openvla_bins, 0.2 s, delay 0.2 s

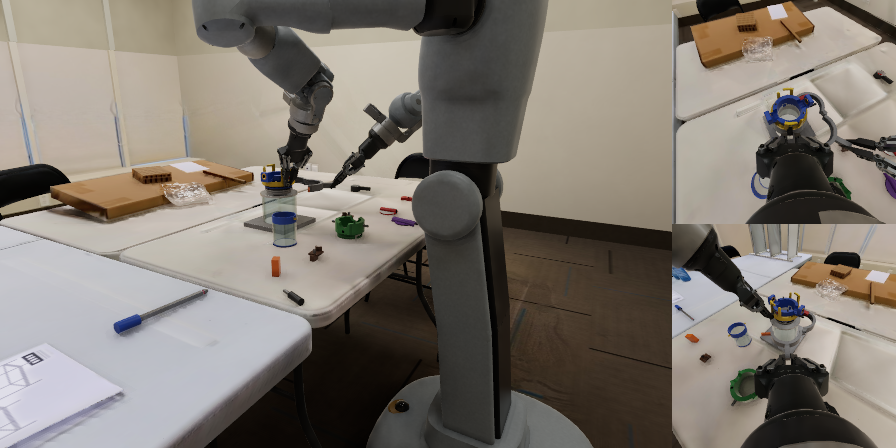R -10 -113 1249, -70 69 18, -4 -29 95, 12. L -134 -113 1192, -27 71 65, 84 -16 52, 14. Camera 371, 0 -96 -29

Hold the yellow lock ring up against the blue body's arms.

124 129 128 128 128 128 0 128 128 128 128 128 128 0
